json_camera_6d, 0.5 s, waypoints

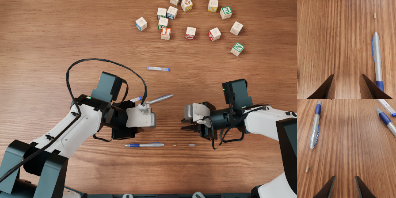R 111 79 882, -81 19 55, 2 -94 34, 21. L -25 80 863, 57 27 77, 1 94 -34, 29. Camera 898, 0 -32 -95
{"right": {"position": [0.111, 0.079, 0.882], "rotation": [-0.580, -0.290, -0.761, 0.017, -0.939, 0.345], "gripper": 0.021}, "left": {"position": [-0.025, 0.080, 0.863], "rotation": [0.820, -0.202, -0.536, 0.012, 0.942, -0.336], "gripper": 0.029}}

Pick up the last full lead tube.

{"right": {"position": [0.106, 0.075, 0.877], "rotation": [-0.547, -0.284, -0.787, -0.003, -0.940, 0.341], "gripper": 0.022}, "left": {"position": [-0.022, 0.010, 0.882], "rotation": [0.803, -0.180, -0.569, -0.030, 0.940, -0.339], "gripper": 0.030}}
